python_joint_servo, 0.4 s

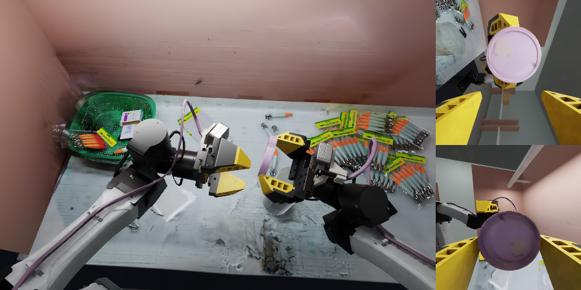R joints 26 81 37 73 -43 21, 282 -48 346, 28 89 36, 95 -30 -1, 86. L joints -27 81 60 20 72 -90, 244 10 345, -15 -99 0, 2 -1 100, 94. Camera 42 46 804, 50 3 -86, 5 -100 0
right.servo_j([0.454, 1.419, 0.641, 1.278, -0.743, 0.360])
right.gripper.move(0.086)
left.servo_j([-0.469, 1.410, 1.038, 0.357, 1.251, -1.578])
left.gripper.move(0.094)

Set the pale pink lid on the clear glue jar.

right.gripper.move(0.071)
left.servo_j([-0.479, 1.418, 1.046, 0.358, 1.255, -1.578])
